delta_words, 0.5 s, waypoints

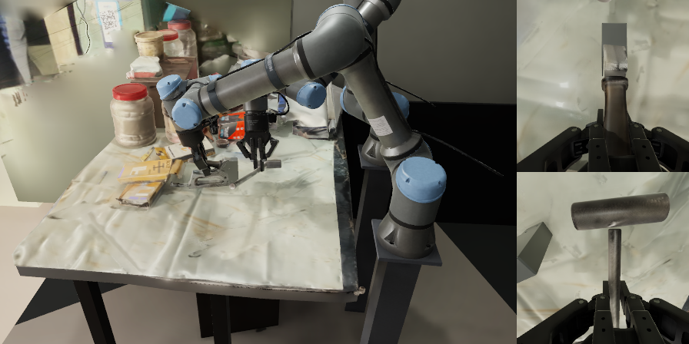R 3 670 1074, 6 91 -40, 96 -16 -23, 15. L -166 711 1124, 28 96 4, 13 0 -99, 24. Camera 771, 0 54 84, 100 0 0

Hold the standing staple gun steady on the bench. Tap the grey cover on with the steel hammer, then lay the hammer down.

R left 36 down 12 near 12 tipnear 1 cw 2 tipright 1 close 15 L right 0 close 24
